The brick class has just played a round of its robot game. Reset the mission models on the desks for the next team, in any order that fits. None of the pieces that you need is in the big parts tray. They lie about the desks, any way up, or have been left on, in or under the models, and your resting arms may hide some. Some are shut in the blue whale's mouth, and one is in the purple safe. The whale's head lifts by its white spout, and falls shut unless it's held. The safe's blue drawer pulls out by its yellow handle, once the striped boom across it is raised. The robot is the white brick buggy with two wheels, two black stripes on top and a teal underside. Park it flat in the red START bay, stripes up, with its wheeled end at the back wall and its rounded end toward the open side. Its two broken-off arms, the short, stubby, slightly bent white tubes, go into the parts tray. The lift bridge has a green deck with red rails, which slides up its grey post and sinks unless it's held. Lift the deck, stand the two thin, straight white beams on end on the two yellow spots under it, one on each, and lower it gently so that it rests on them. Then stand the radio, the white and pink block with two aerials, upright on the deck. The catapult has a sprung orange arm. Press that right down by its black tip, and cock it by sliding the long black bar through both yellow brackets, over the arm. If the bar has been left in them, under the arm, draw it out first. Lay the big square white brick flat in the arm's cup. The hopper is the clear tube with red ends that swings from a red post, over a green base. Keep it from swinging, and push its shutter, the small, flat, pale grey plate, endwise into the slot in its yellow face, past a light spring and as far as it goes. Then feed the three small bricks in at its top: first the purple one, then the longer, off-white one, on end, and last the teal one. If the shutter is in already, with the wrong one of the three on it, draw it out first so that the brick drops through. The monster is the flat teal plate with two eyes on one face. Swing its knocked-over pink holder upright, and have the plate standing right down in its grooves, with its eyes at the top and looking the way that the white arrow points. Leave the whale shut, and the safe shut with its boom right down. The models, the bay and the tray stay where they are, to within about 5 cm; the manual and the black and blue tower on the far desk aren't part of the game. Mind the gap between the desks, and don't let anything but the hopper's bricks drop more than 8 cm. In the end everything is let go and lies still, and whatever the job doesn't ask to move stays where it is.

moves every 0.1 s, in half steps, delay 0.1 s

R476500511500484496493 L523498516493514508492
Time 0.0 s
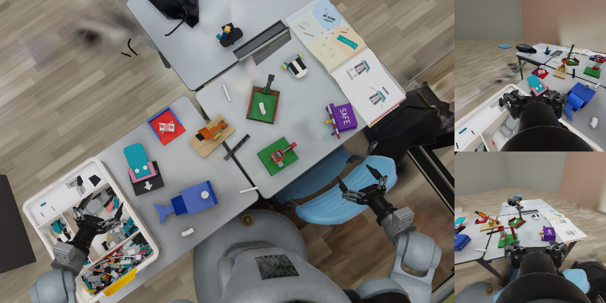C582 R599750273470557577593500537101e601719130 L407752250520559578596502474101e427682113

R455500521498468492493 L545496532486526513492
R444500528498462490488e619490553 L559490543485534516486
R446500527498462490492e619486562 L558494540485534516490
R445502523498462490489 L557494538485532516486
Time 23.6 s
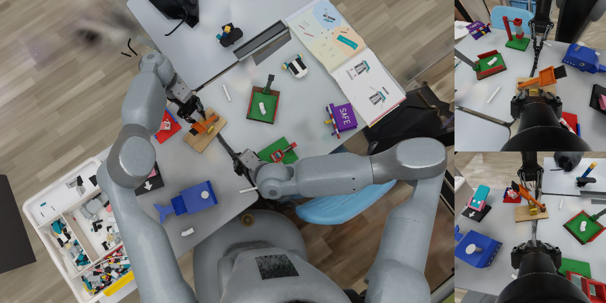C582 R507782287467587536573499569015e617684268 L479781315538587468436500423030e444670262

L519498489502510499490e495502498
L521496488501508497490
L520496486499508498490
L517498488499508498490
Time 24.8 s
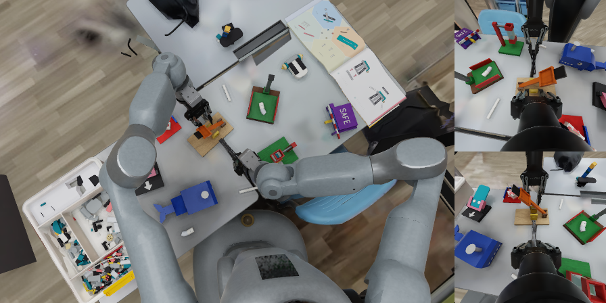C582 R507782287467587536573499569015e617684268 L484781312534587464427500432030e444671262

L508502494
L508502494
L506502495
L505502496
L505502496
L505502496
L505502496
L505502496
L505502496
L505502496
L505502496
L505502496
L505502496
L505502496500500500515
L505502496500500500515
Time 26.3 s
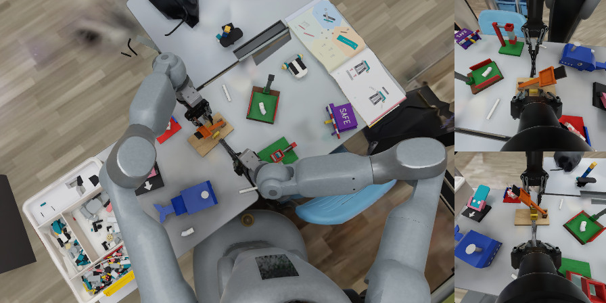C582 R507782287467587536573499569015e617684268 L485781311534587464427500432030e444671262

L504500498500500500513
L494498505
L494498505
L494498505
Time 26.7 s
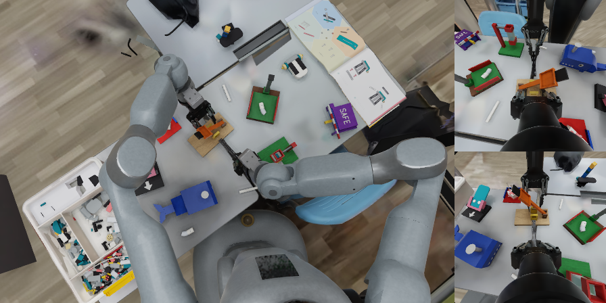C582 R507782287467587536573499569015e617684268 L486781311534587464427501432044e444670262

L494498505
L494498505
L495498504
L495498503
L496498502
L483466516
L471432529
L466406536502488504496
L470402525501478506500
L476404509500472509492
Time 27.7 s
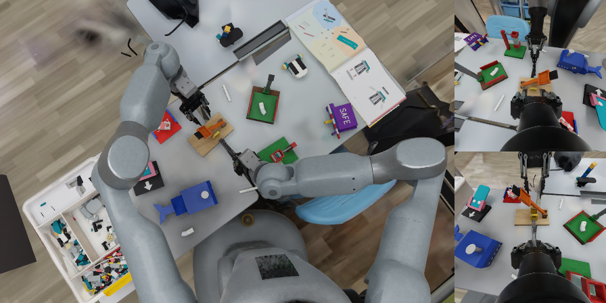C582 R507782287467587536573499569015e617684268 L481767315535587466431499427042e441663261

L482408499501470511493
L487430491501468511491
L491452484501468511494
L494472478498468510492
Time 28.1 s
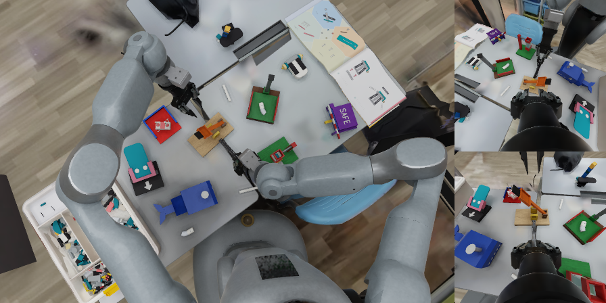C582 R507782287467587536573499569015e617684268 L477750317536590476452496413032e431648255

L495476480498468510494
L498484477499468512492e481448469
L498488477501468511494e483450468
L499494474499468512492
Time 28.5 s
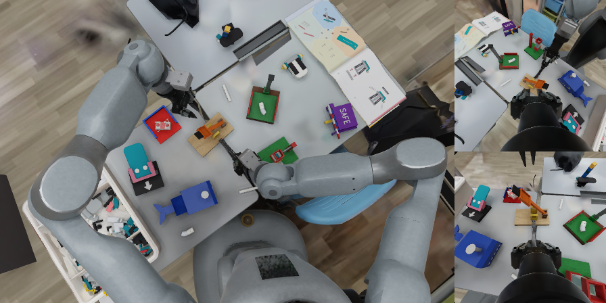C582 R507782287467587536573499569015e617684268 L477745314534593485476493403023e426638248

L496498473498466510494
L502498475500468509492
L500500476501466511494
L504502474499466512494
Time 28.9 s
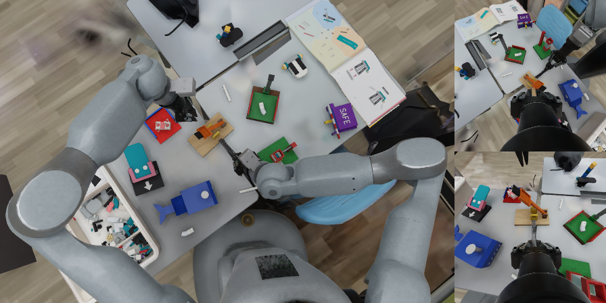C582 R507782287467587536573499569015e617684268 L476745311529595493503492400014e422632242

L501500473498468510500
L502500475500468509500
L501500478501468511500
L505500478501468511500e510468489
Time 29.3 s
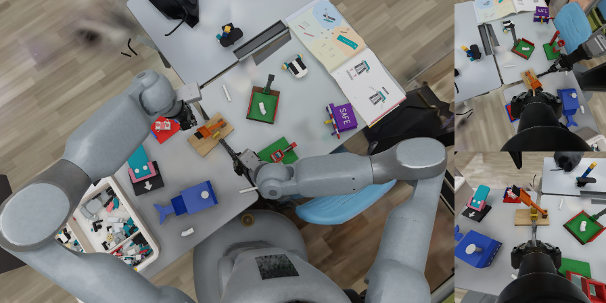C582 R507782287467587536573499569015e617684268 L476745306522597500530493405009e419629238

L506498480500468509500e526450495
L499500483499482507500
L498502486499486507491
L499500487500478509491e546448505
